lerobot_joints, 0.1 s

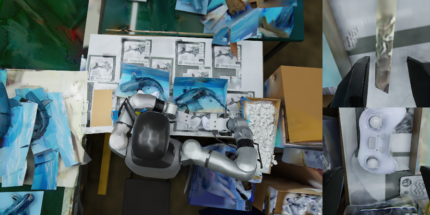R joints -89 -124 108 -20 16 -14 52, 149 -293 128, 9 18 -98, 99 4 9, 67. L joints -96 4 -93 8 -80 69 0, 171 -71 25, -3 -11 -99, -98 17 1, 33. Camera 15 -24 1111, 19 2 -98, 11 -99 0
{"right_j1.pos": -89.2, "right_j2.pos": -123.6, "right_j3.pos": 107.9, "right_j4.pos": -19.7, "right_j5.pos": 16.4, "right_j6.pos": -14.4, "right_j7.pos": 51.9, "right_grip.pos": 82, "left_j1.pos": -95.7, "left_j2.pos": 3.8, "left_j3.pos": -92.6, "left_j4.pos": 8.4, "left_j5.pos": -79.8, "left_j6.pos": 68.6, "left_j7.pos": 0.0, "left_grip.pos": 40}

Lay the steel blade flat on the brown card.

{"right_j1.pos": -89.2, "right_j2.pos": -123.6, "right_j3.pos": 107.9, "right_j4.pos": -19.7, "right_j5.pos": 16.4, "right_j6.pos": -14.4, "right_j7.pos": 51.9, "right_grip.pos": 83, "left_j1.pos": -93.9, "left_j2.pos": 3.2, "left_j3.pos": -95.2, "left_j4.pos": 10.2, "left_j5.pos": -76.8, "left_j6.pos": 66.1, "left_j7.pos": -1.0, "left_grip.pos": 39}
